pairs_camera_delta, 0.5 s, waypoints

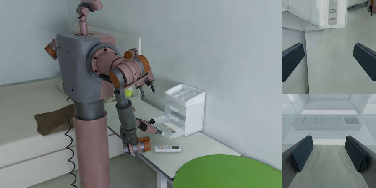R 106 230 1706, 72 31 62, 56 28 -78, 52. L 51 -6 1807, 32 92 24, -80 40 -44, 78. Camera 837, 0 -94 -34

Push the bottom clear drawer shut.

R: position x=+59 y=-14 z=+37 rotation rx=-0.2 ry=+0.0 rz=+0.1 grip=+1 | L: grip=-1
